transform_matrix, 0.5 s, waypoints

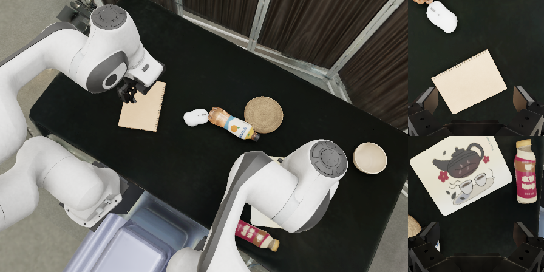R 328 -249 293, -1 2 -100, -100 -1 1, 85. L 329 239 299, -1 -1 -100, -100 1 1, 85. Camera 120 -135 1124, 23 16 -96, 58 -82 0
right matrix: 0.011 -1.000 -0.009 0.328 -1.000 -0.011 0.016 -0.249 -0.016 0.009 -1.000 0.293; gripper: 0.085
left matrix: -0.006 -1.000 -0.006 0.329 -1.000 0.006 -0.012 0.239 0.012 0.006 -1.000 0.299; gripper: 0.085

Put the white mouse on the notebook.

left matrix: 0.565 -0.825 -0.010 0.413 -0.825 -0.565 -0.002 0.168 -0.004 0.009 -1.000 0.171
